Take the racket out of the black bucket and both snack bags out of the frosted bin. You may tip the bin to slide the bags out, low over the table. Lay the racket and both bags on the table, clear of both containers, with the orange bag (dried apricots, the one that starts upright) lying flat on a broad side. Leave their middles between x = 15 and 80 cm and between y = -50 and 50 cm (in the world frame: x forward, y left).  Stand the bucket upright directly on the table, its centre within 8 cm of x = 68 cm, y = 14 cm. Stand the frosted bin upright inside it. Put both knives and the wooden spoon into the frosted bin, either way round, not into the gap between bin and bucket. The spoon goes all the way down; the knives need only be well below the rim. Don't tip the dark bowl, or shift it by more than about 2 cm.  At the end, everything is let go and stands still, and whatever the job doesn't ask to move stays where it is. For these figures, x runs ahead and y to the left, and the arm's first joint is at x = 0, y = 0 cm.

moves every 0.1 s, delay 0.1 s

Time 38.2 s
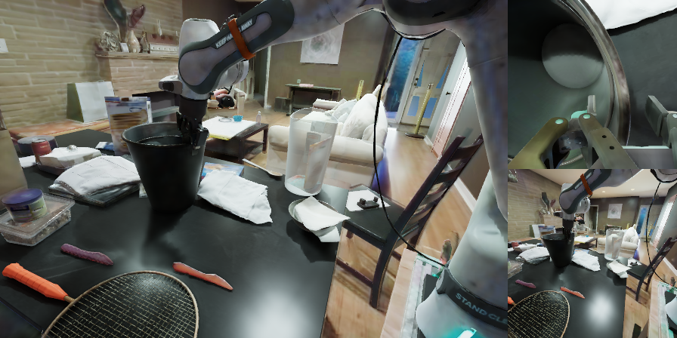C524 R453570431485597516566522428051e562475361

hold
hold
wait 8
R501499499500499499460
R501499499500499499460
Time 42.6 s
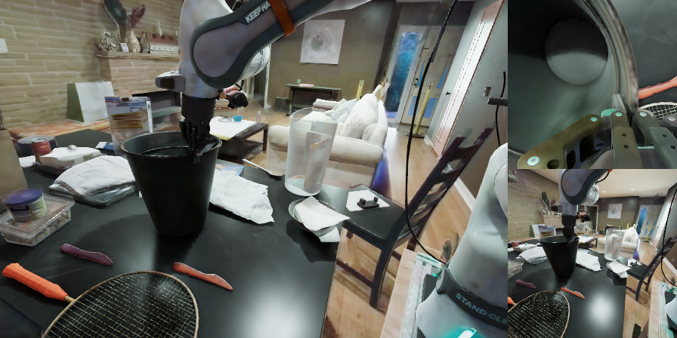C524 R468565396488598513568517429005e578461344

R522510488503502504495
R511511494503502505495
R505510498503503504495
R503508500502503503495
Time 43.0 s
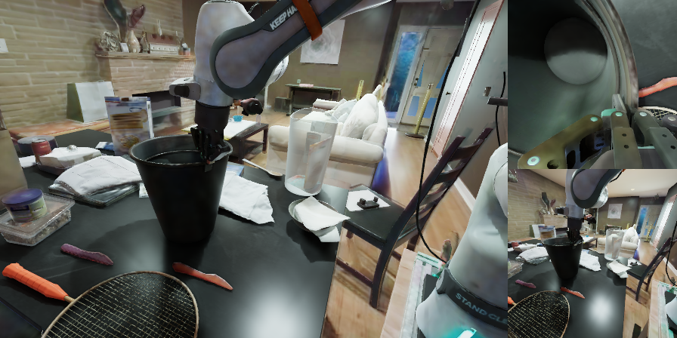C524 R473567393487598514568519429005e583459340

R502507501502502503495
R501505501502502502495
R501505501502502502495
R501504501502502502495
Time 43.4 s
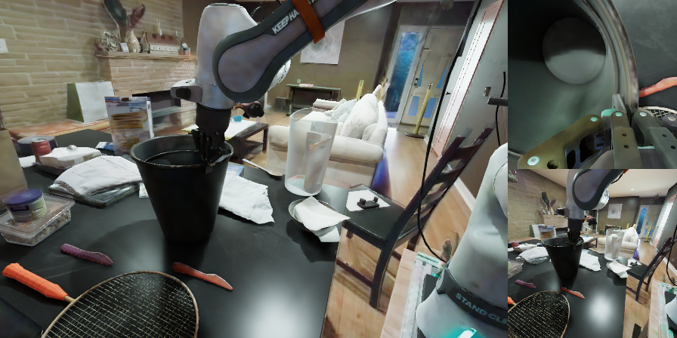C524 R473568393487598514568519429005e583458340

R501504501502502502495
R501503502502502502495
R502502502
R502501502
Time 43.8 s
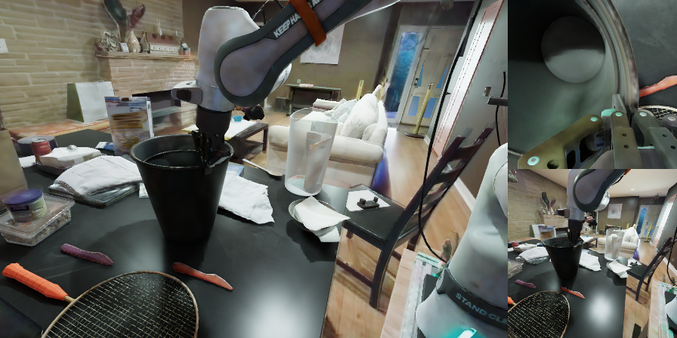C524 R473569392485598515566521428005e583458340

R503500503
R503499503
R502499503
R502499502
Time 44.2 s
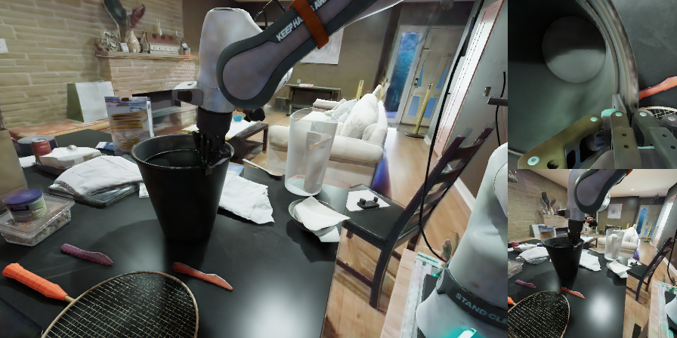C524 R473569393485597516566522428005e584458339

hold
hold
hold
hold
R500499499500500500540
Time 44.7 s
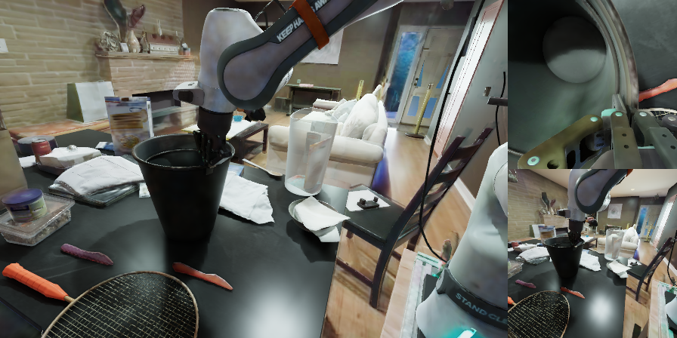C524 R474569393485597516566522428005e584458339

R500499499500500500540
R500499499500500500540
R499499498500499500532
R499499498500499500522
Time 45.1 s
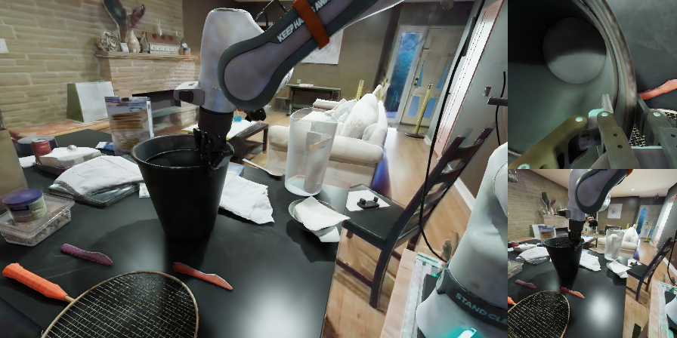C524 R474569393485597516566522428034e584458339

R499500498500499500513
hold
hold
hold
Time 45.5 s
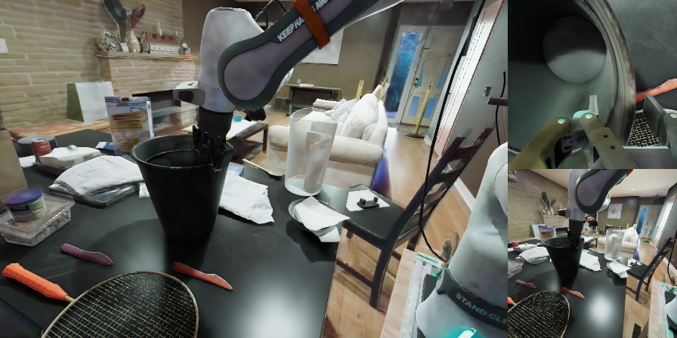C524 R474569393485597516566522428048e585458339

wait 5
R504481498
R507462495
R526454513497503500500
R543453531493506502500
R558463551490509503500
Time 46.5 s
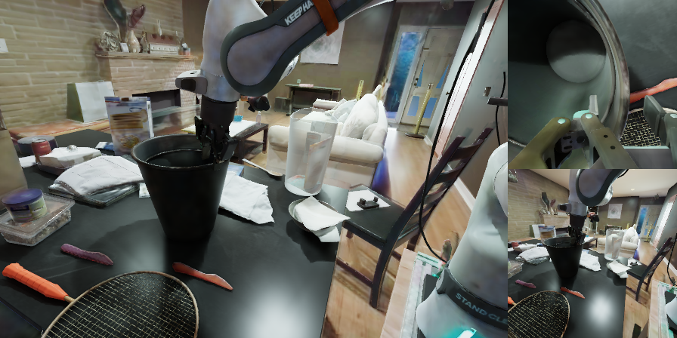C524 R478559395485598516565522427048e590457336

R566475564489510504500
R569485565488510504500
R567489562488510504500
R566489558489510505500
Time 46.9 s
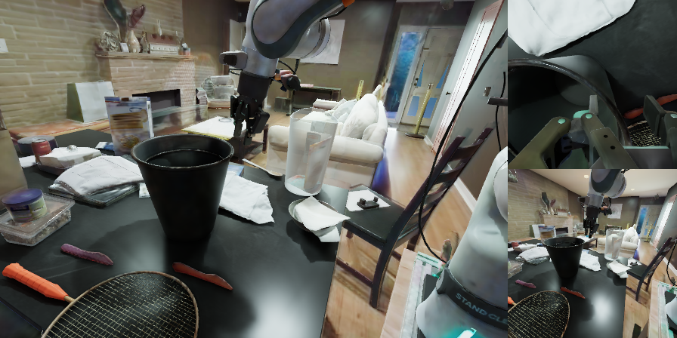C524 R500552416483598509555517418048e598455335

R565487556490510506500
R565485554491510507500
R565483554492510508500
R566481553493510508500
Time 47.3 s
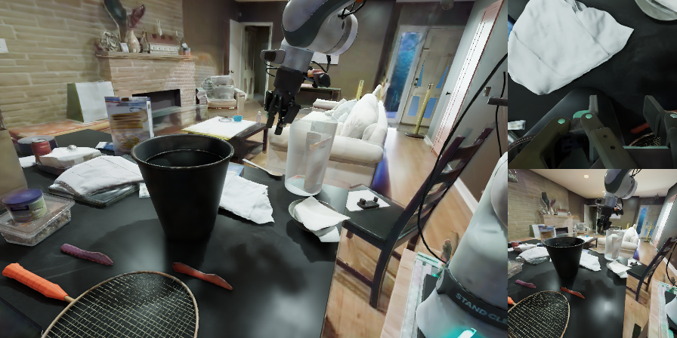C524 R522549434480598504545513411048e603455336

R567480553494510509500
R568480552495511509500
R568480551496511509500
R567480550496510509500
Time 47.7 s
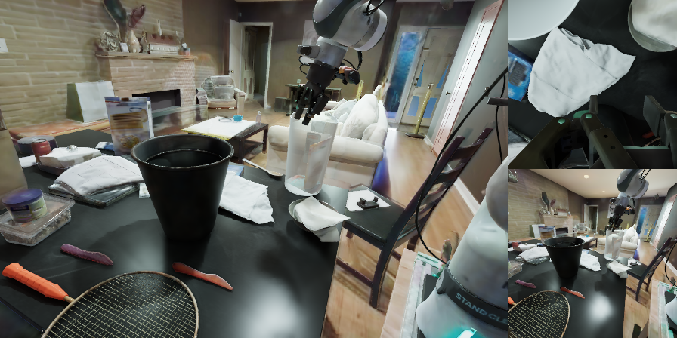C524 R546545449473596503533512406048e606455337

R565481551496510509500
R552485545497508508500
R540489541497506506500
R519495529498503504500
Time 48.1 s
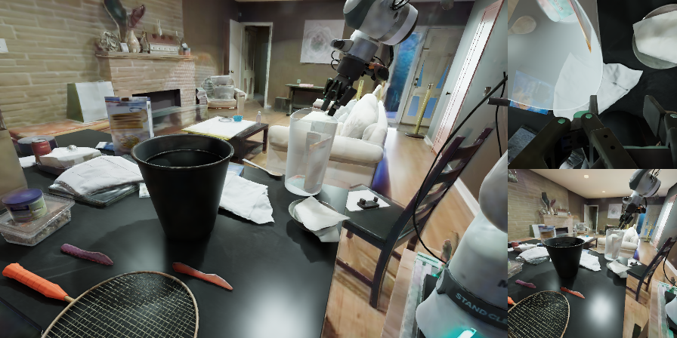C524 R567539459467594505522512403048e608455339

R503498521498501503500
R494500515
R493500511
R494500510
